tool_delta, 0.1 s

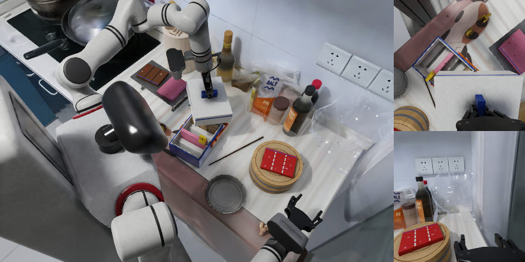R 325 844 269, 67 27 69, 71 3 -70, 63. L 39 784 653, 14 99 2, -19 0 98, 14. Camera 978, 0 84 54, 100 0 0

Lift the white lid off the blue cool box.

L468541507492498458486
